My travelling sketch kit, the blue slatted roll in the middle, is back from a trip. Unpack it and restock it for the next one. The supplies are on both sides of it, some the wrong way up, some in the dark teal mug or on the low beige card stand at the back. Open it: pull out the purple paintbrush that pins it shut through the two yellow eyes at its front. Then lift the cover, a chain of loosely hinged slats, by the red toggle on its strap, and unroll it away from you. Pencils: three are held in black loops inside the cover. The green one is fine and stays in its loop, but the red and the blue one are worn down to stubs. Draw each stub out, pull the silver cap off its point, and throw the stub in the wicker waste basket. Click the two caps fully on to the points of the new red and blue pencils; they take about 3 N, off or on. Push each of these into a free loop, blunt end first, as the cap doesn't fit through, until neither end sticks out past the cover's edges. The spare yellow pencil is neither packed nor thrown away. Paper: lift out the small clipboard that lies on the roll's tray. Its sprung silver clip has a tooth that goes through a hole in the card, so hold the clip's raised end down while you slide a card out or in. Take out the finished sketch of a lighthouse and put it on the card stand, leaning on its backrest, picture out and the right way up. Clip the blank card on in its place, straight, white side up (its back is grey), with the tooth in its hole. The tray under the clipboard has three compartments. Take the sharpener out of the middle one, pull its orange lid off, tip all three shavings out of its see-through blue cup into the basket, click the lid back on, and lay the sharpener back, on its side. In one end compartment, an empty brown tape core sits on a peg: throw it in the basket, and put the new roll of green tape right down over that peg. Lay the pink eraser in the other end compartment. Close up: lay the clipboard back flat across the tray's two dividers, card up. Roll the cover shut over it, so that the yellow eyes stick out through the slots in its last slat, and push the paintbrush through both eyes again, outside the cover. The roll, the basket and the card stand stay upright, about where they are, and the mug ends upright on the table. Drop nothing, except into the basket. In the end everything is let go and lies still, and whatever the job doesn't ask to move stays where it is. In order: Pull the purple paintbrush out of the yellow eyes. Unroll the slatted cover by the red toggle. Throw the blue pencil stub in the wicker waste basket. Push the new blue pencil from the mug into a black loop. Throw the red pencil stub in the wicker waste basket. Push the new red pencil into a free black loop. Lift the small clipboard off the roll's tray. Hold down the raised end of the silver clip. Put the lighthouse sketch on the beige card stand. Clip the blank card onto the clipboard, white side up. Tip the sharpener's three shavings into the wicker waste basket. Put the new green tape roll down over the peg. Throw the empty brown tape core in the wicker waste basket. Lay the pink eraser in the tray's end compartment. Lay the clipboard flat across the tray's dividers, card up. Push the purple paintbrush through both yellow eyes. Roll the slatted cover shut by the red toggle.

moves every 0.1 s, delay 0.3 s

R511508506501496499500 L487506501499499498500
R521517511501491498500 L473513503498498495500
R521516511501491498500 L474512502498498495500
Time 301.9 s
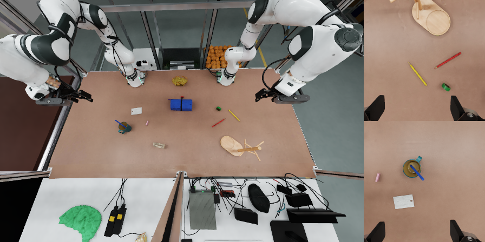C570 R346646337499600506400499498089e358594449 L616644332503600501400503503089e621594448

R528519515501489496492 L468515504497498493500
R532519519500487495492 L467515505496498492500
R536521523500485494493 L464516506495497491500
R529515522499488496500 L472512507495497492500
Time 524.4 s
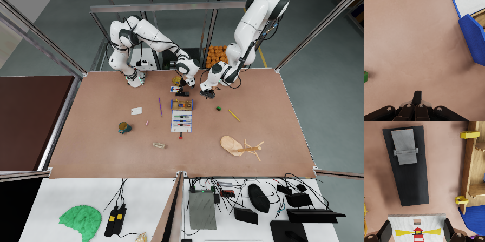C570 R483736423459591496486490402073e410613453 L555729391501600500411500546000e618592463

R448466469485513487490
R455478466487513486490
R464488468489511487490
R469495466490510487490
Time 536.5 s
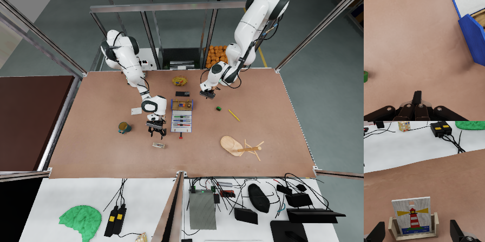C570 R437728294478564426405504531089e398619421 L555729391501600500411500546000e618592463

R468503556509518488500
R467502557509519488500
R468502555509518489500
R468502556509518489500
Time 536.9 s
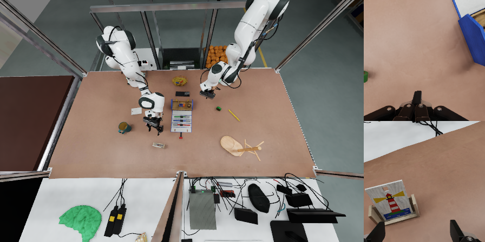C570 R430731305474571435412510546089e394614425 L555729391501600500411500546000e618592463

R468502558509518489500
R467503559509519490500
R466503560509519490500
R467502560508520490500
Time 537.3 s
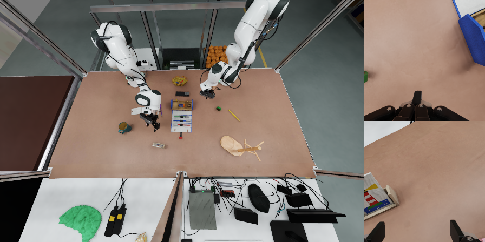C570 R422733316471578445420513559089e389609428 L555729391501600500411500546000e618592463

R468502560508519490500
R468502560508519490500
R467501561508520490500
R468501560508520490500
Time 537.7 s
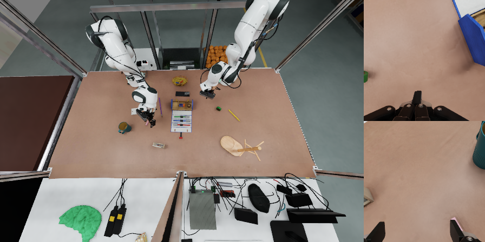C570 R414736328469584456432513572089e384605432 L555729391501600500411500546000e618592463

R468501560508520491500
R469501560508519491500
R469501561508519492500
R477499550506515493500
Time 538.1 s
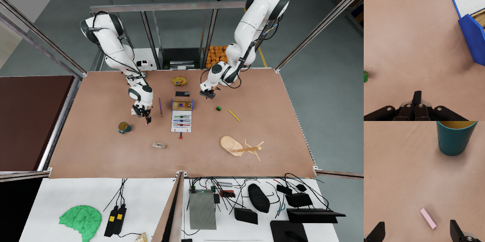C570 R405739341469590468446511583089e379601436 L555729391501600500411500546000e618592463

R477499551505516494500
R476499552505517494500
R475500555506518493500
R478499549505516494500
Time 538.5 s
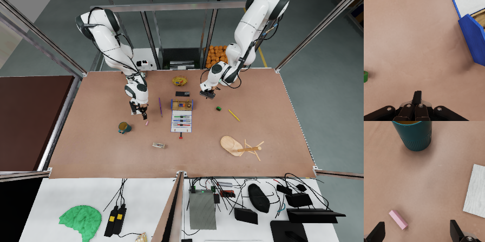C570 R398741351470593478458508590089e374598441 L555729391501600500411500546000e618592463

R480498545505514494500
R483497541504513495500
R485497538504513495500
R486497535503512495500
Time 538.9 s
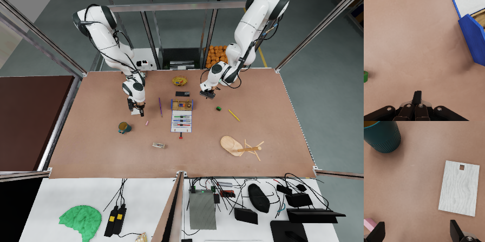C570 R391742361471595486469504595089e371596444 L555729391501600500411500546000e618592463

R488496532503510495500
R490496529502509496500
R492495527502509496500
R493495526502508496500
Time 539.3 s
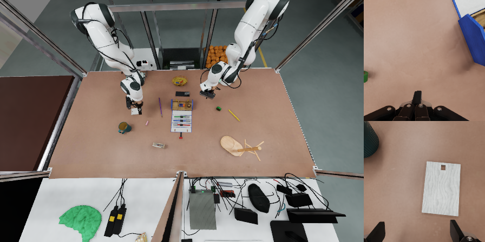C570 R387743367472596492477502597089e368595446 L555729391501600500411500546000e618592463

R493495525502508496500
R493496525502508496500
R494495523501507496500
R496495520501506497500
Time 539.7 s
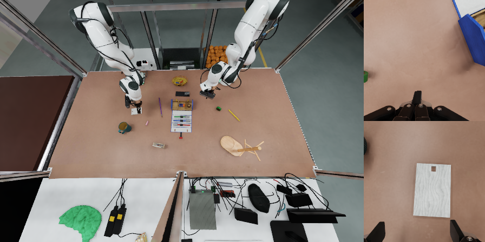C570 R385744370473596494480500598089e367595448 L555729391501600500411500546000e618592463

R498494518501505497500
R499494517500505497500
R499494517500505497500
R499494517500505497500
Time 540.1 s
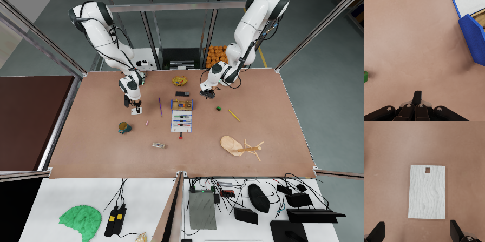C570 R384744372473596495482500598089e366595449 L555729391501600500411500546000e618592463

R500494514500504497500
R500494509500503498500
R501495504
R501497501
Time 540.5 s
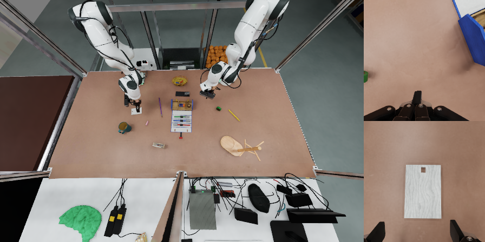C570 R384744375474597497485499599089e365594450 L555729391501600500411500546000e618592463

R502500499
R502502498
R502503498
R502503498
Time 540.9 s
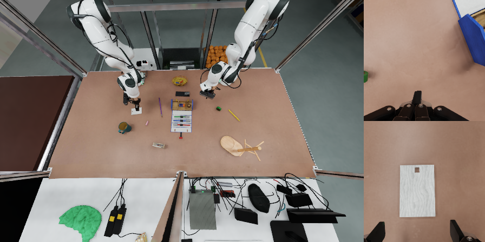C570 R384742377476597497487500599089e362593453 L555729391501600500411500546000e618592463

R502503498
R501503498
R501503498
R500503498
R500503497
R500503497
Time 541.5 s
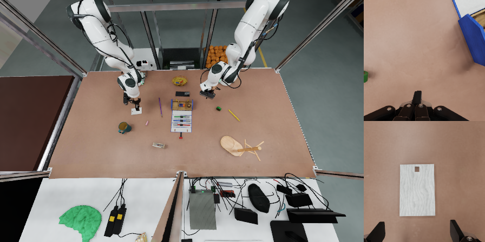C570 R384742377476597497487500599089e363594453 L555729391501600500411500546000e618592463

R497515493
R496527488499500501500
R497525487
R496531488
R494530489
R494529490
R494520491
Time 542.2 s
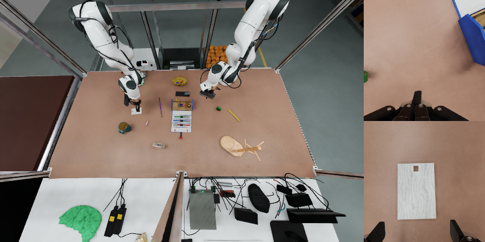C570 R383748376475597498488499599089e366595448 L555729391501600500411500546000e618592463

R494517492
R495514493
R495512494
R495512495498498499500
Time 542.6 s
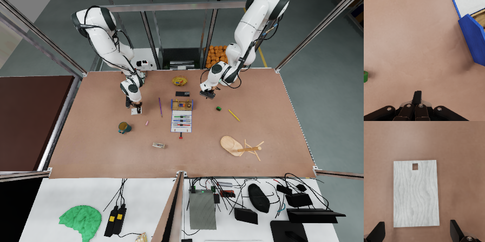C570 R382755376475597499488498599089e370597441 L555729391501600500411500546000e618592463

R496509495
R496509495
R495509495
R495509494
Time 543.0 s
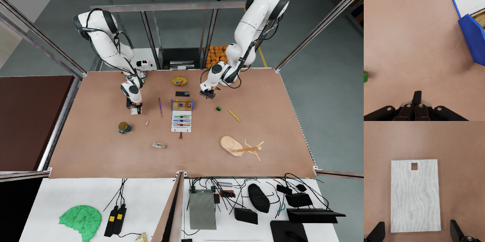C570 R381759376474597498488498599089e372599438 L555729391501600500411500546000e618592463

R495509494
R496507494
R497505494
R498503494
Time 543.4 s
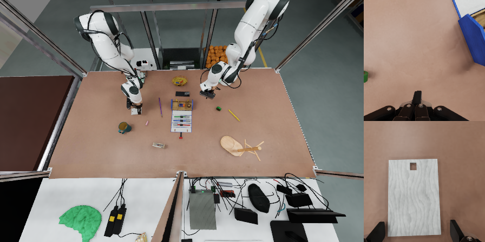C570 R381761376474597498488498599089e374600436 L555729391501600500411500546000e618592463

R498501494
R498501496
R499500498
hold
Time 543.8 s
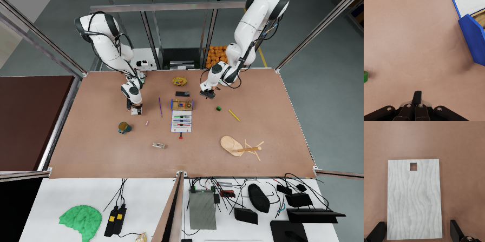C570 R380762375475597497487499599089e374600435 L555729391501600500411500546000e618592463

R503500501
R503500502
R502500501
hold
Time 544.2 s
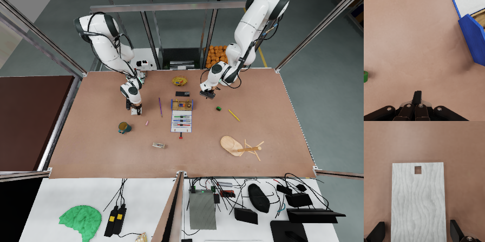C570 R379762374475597496487500599089e374600435 L555729391501600500411500546000e618592463

hold
hold
R499500501501500500467 L490505507500498502500
R499500501501500500467 L481510514501495503500
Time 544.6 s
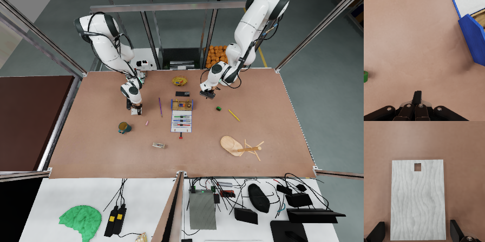C570 R380762375475597496486500599089e374600435 L555729391501600500411500546000e618592463

R499500501501500500468 L470515522501492505500
R499503501501500499483 L463521528501490506500
R499503501501500499483 L464523529501491505500
R500502501501500499483 L465524529501490505500
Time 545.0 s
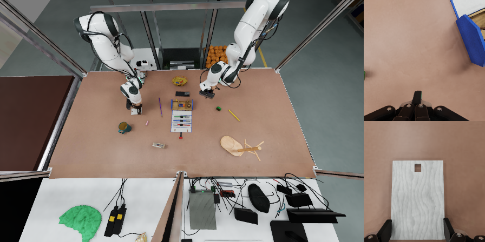C570 R380761374475597496486501599073e373600435 L551729394499600500410499543000e617592462

R500502501 L465524528501489506500
R500502501 L466522526501489506500
R500499501 L466523527502489506500
R500497501 L465523528502489506500
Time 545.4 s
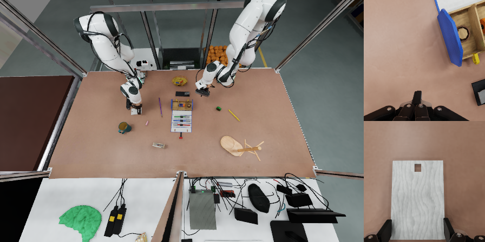C570 R380762375475597496487500599073e373600435 L540734402493600501406494535000e613593460

R500495501 L467522526502490506500
R500487501 L465522527502489505500
R500480501 L464522527502488505500
R500475501 L464521525502489505500
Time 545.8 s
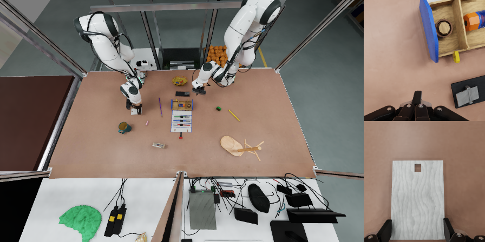C570 R380762375475597496487500599073e373600435 L530740410488599502404488525000e608594457

R503462503501497499490 L462521526502489505500
R507450504501494499490 L460522526502488505500
R509444506501493499490 L461521525502488505500
R516441509502487498490 L471517517502492503500
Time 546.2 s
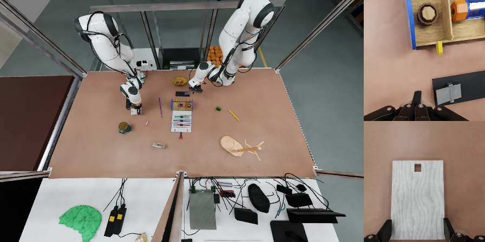C570 R380760374475597497487500599073e372599437 L521745418483599501403483515000e601596454

R522442514503482496490 L482512509501495502500
R520455516503484496490 L491507501501497501500
R523457520504482496490 L495503498
R525458522505479496490 L496502498
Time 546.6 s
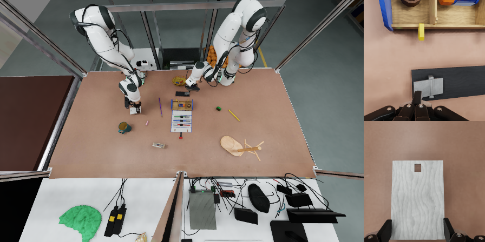C570 R383748372476597495477499597073e367595446 L513749425480598502402480506000e595598452

R522464522504482497490 L497502498
R525460521504481496490 L498502498
R527457522504479496490 L498502499
R522463520504482496490 L499502499
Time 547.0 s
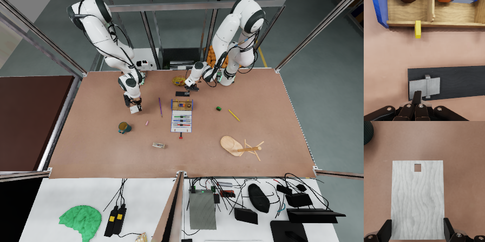C570 R390738374479597493461497592073e362593455 L512749425480598501402480505000e593599451

R524459520504480496490
R527456519505478495490
R523462518504482496490
R526458517504481496490
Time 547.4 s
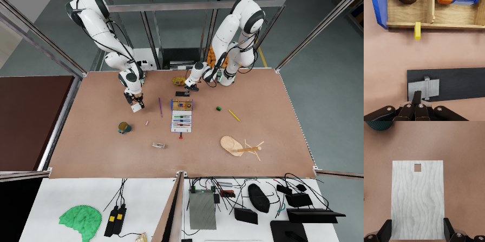C570 R396730376481598492445496584073e359592461 L512750424480598501402480504000e593599450

R528456518505479496490
R524462517505482496490
R528460518505480496490
R531460521505477495490
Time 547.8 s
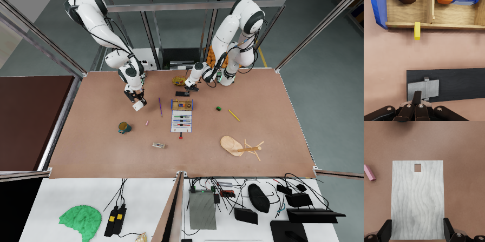C570 R402722378485598492431495572073e355592466 L511750424480598501402480504000e593599450

R525467520505481496490
R528468522505479496490
R530469524505477495490
R532471526505474495490
